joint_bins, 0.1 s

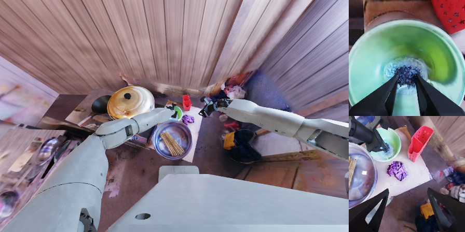R joints -56 -54 89 94 -64 -36 4, 586 -177 209, 33 38 -86, 74 -67 -1, 88. L joints 48 25 -88 -61 90 31 -27, 637 77 39, 36 -10 -93, -29 -96 -1, 38. Torso joints -123. Base. Head 0 62. Camera 161 59 905, 47 0 -88, 0 -100 0

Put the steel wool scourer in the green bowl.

128 128 128 128 128 128 128 255 128 127 128 130 127 127 129 94 128 128 128 128 128 128
